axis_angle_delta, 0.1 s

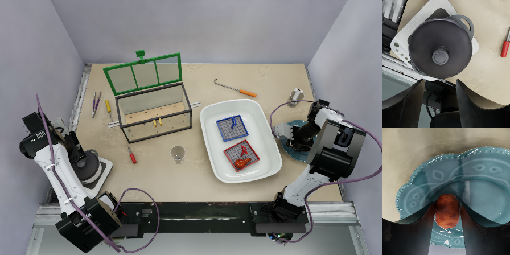R 270 -433 22, 3 17 -98, 99 -12 1, 36. L 151 416 172, 29 17 -94, 50 -87 0, 45. Camera -150 22 976, 47 0 -88, -1 -100 0

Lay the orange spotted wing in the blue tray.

right position: 0.4 -0.5 1.9; rotation: -0.78 -0.49 0.39 2.3; gripper: 0.0
left position: 0.1 -0.5 0.4; rotation: -0.05 -0.43 -0.90 2.6; gripper: 4.5
